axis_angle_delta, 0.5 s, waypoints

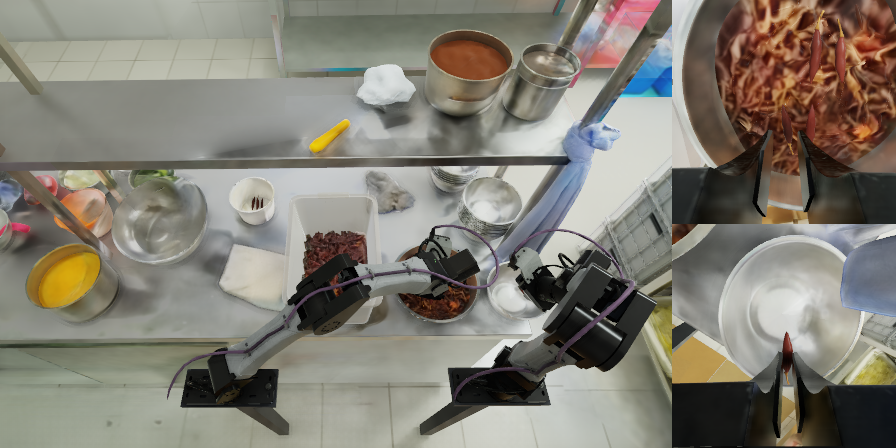R 225 -433 120, 50 21 -84, 65 -73 20, 9. L 253 -172 99, 51 -12 -85, -24 -97 -1, 23. Camera -171 48 1087, 54 1 -84, 0 -100 -2

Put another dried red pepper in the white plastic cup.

right position: 0.0 0.0 0.0; gripper: 0.8
left position: -0.1 -0.1 -2.7; rotation: 0.09 -1.00 0.02 0.5; gripper: 2.4
